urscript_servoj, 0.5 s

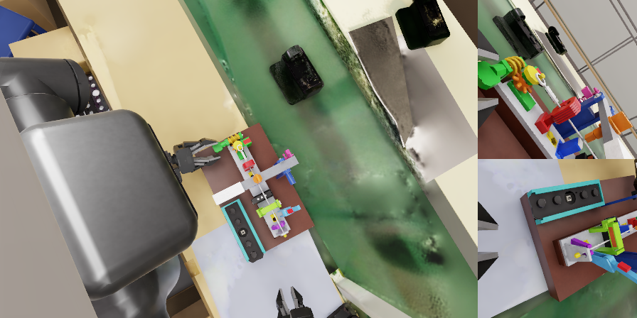R joints -21 -100 82 -119 -33 -7 18, 199 -328 149, 20 55 -81, 94 -34 0, 25. L joints 41 30 -33 -102 -24 -7 40, 214 133 95, 96 -17 -22, -26 -81 -53, 41. Camera 192 -67 973, 8 16 -98, 88 -48 0
servoj([-0.3647, -1.7518, 1.4257, -2.0814, -0.5741, -0.1305, 0.3076]) # right
rq_move(196) # right
servoj([0.7120, 0.5149, -0.5765, -1.7856, -0.4266, -0.1300, 0.7026]) # left
rq_move(157) # left

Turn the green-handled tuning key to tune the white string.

rq_move(197) # right
servoj([0.6473, 0.4251, -0.6810, -1.5469, 0.5254, -0.8187, 0.2655]) # left
